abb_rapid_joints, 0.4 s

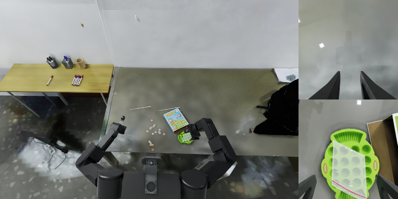R joints -47 44 46 -72 2 89 7, 419 -295 75, -8 36 -93, 96 26 2, 83. L joints 29 -41 -41 94 48 16 -77, 450 265 65, 25 -8 -96, -29 -96 1, 28. Camera -82 -12 1330, 56 4 -83, 4 -100 -2
T_ROB_R: MoveAbsJ [-47.3,44.5,46.2,-72.1,2.1,89.1,7.2], vmax, fine, tool0;
T_ROB_R: g_MoveTo 83.1;
T_ROB_L: MoveAbsJ [28.9,-40.7,-40.8,93.9,48.3,16.2,-76.6], vmax, fine, tool0;
T_ROB_L: g_MoveTo 27.6;

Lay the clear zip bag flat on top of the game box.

T_ROB_R: MoveAbsJ [-52.6,45.0,56.6,-71.0,4.2,85.8,1.1], vmax, fine, tool0;
T_ROB_R: g_MoveTo 84.2;
T_ROB_L: MoveAbsJ [30.5,-43.0,-41.6,95.1,50.6,18.2,-76.4], vmax, fine, tool0;
T_ROB_L: g_MoveTo 28.5;
